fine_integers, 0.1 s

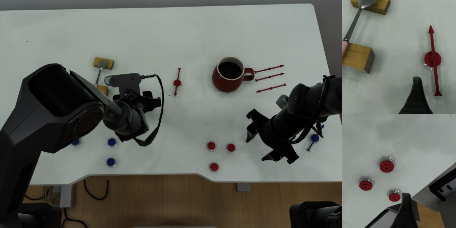R 187 -212 108, -13 19 -97, -80 -59 -1, 51. L 353 106 60, 67 6 -74, 10 -100 0, 51. Camera -1 5 855, 35 0 -94, -2 -100 -1
18701,-21170,10827,-26925,13572,3106,5119,35254,10631,6047,-28995,-1465,-11118,5115

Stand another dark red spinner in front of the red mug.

18047,-21328,10832,-26919,13726,3319,5246,35568,10602,6223,-28790,-1377,-11354,5182
